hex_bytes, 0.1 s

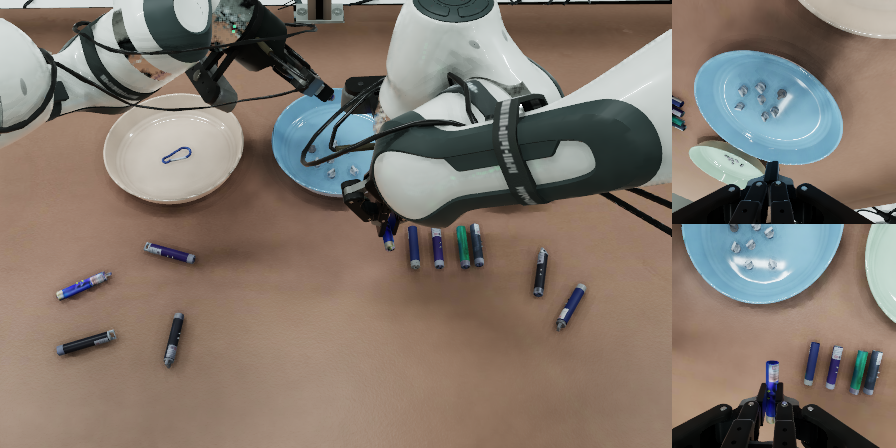R 69 766 509, -9 100 2, 98 9 16, 13. L -12 753 722, 62 78 8, -44 26 86, 2. Camera 854, 1 83 55, 100 -1 0

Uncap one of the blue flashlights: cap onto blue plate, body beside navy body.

8047FF8657E87FB830FF28368248607E1802796FFF
